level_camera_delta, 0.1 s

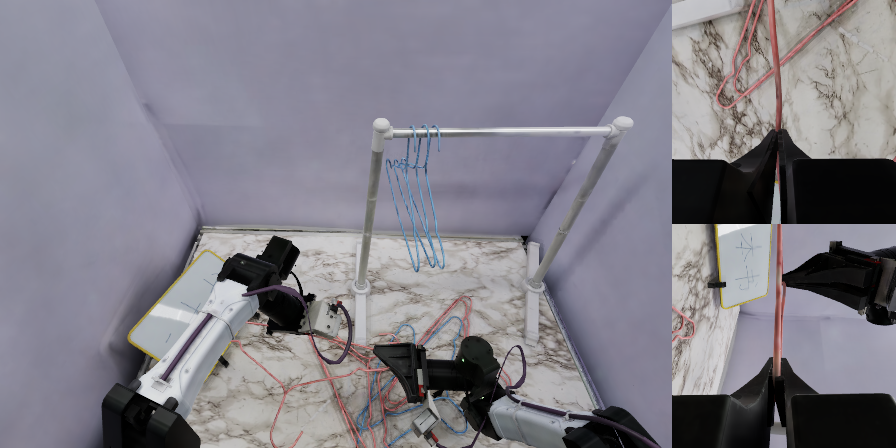R 98 710 306, -100 5 6, -5 -99 -9, 4. L -72 698 354, 50 87 0, -26 14 -96, 3. Camera 896, 1 72 69, 100 -1 0

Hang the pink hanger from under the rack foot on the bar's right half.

R500500500500500500496 L500500500500500500526
